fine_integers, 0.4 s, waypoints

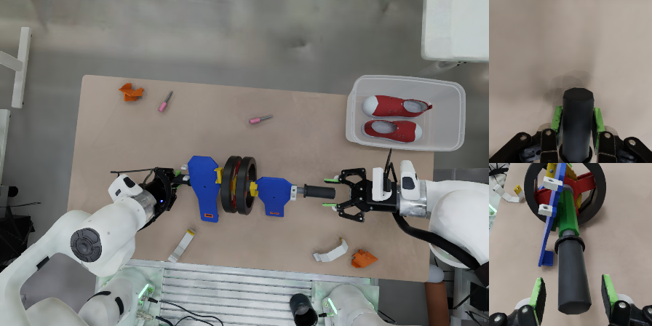R 417 -220 135, -4 85 -53, 98 -8 -20, 61. L 420 224 36, 41 -23 -88, 91 10 39, 31. Camera 448 11 819, 5 0 -100, 8 -100 0
41733,-22047,13490,-17214,-14100,-7389,6080,41956,22384,3567,18351,19312,1591,3092

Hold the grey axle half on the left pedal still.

41799,-22869,13572,-15387,-10610,-8679,6034,41957,22385,3565,18377,19301,1583,0
